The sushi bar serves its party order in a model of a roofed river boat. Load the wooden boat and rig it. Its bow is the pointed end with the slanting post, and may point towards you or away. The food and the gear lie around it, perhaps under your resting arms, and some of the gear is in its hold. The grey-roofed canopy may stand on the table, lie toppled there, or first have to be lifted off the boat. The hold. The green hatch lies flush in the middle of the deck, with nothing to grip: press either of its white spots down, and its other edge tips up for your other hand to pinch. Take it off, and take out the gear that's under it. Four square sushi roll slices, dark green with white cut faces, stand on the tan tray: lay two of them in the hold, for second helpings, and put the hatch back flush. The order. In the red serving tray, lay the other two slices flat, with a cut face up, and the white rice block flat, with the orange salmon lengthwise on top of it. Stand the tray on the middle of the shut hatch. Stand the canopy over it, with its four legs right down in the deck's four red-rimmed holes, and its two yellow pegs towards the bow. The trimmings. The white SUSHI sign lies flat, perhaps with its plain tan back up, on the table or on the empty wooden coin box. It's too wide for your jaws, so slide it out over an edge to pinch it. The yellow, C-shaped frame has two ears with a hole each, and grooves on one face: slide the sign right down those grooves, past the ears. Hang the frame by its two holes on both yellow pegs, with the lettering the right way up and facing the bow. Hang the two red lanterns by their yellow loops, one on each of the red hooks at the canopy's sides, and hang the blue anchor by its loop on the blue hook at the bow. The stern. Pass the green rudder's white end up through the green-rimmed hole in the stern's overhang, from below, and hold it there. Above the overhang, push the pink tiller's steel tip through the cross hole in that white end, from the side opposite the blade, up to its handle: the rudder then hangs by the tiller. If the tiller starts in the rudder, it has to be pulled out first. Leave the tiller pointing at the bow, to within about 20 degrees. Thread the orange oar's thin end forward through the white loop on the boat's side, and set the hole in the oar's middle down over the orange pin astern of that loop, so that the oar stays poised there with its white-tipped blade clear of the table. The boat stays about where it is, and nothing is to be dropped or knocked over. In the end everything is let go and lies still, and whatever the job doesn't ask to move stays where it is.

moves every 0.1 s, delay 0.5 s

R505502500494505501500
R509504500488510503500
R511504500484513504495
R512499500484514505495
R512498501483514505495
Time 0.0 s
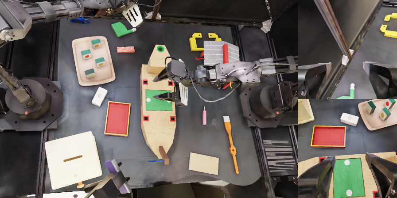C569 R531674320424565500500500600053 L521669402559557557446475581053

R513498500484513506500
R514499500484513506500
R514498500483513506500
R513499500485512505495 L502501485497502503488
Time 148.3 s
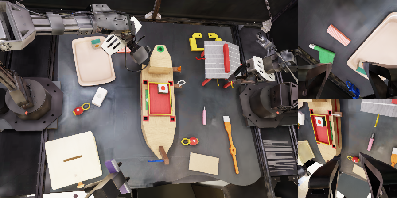C569 R598662328447585503585553504032 L500684372498594533569477569052

L475518513500509510500
L480514509500505508500
L483513506499505507500
L484513504499505507500
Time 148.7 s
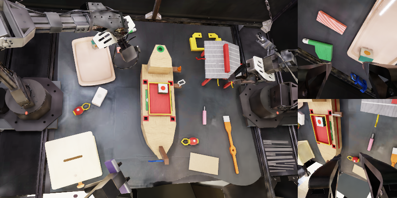C569 R598662328447585503585553504032 L494688379493593537579483559052

L483513504499504507500
L484513504499503507500
L485512503498503506500
L485511503498503506500
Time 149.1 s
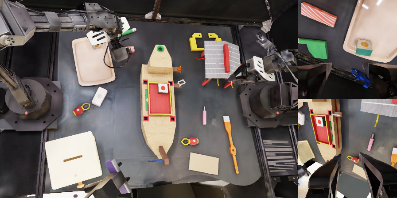C569 R598662328447585503585553504032 L488691382489592539586489550052

L486511503499503505500
L486511502499502505500
L489509501499501505500
L491507500499500504500
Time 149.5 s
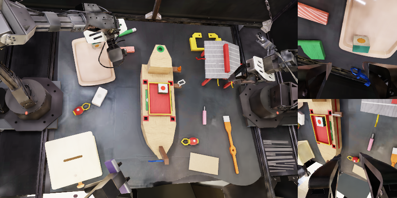C569 R598662328447585503585553504032 L485694384487591540589493544052

L492507498498500503500
L492507498498500503500
L492506498499499502500
L493507498499498502500
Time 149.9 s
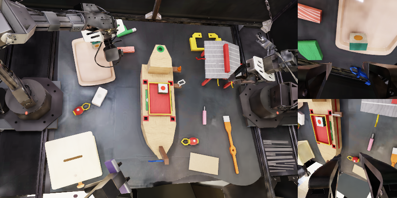C569 R598662328447585503585553504032 L483695386486591540591496541052

L493506498499498502500
L493505498499499502500
L493505498499499502500
L493505498499499502500
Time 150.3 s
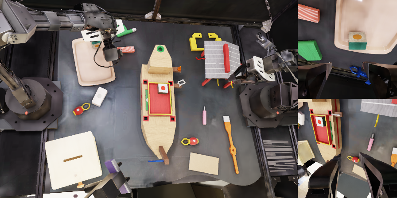C569 R598662328447585503585553504032 L483695386486590540592497540052

L493505498
L494505498
L493505498499498502500
L493505498499498502500
L493506498499499502500
L494505498
L490515491499498503500
L488523485498497504500
L489523485498498504500
L490523487498499503500
L490523490499499503500
L490523493499498503500
L491517494499499503500
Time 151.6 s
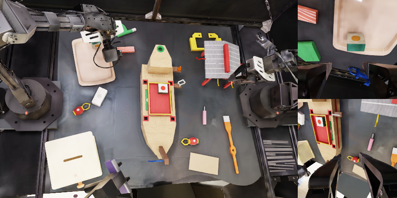C569 R598662328447585503585553504032 L482697385485590540591497541052

L491515496498499503500
L491514498499499503500
L491514500
L490514500499499502500
